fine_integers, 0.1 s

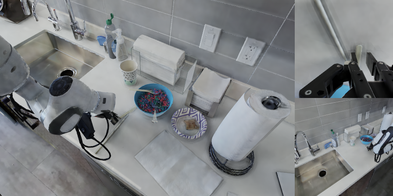R 578 -75 19, 40 -10 -91, 25 97 0, 22. Camera 290 -451 724, 51 36 -78, 58 -81 0
57837,-7478,1911,3468,26948,-688,2244

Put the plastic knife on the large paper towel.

57803,-7575,1493,3133,26992,-741,2306
